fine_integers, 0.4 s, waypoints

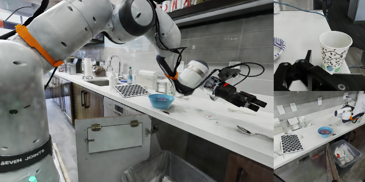R 691 -369 137, -10 -96 -26, -99 10 -1, 88. Camera 14 -430 290, 63 74 -21, 77 -64 3
69126,-36923,13655,13052,-14609,10180,8800

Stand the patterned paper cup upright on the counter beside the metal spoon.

68529,-37260,13550,12954,-14450,9854,8780
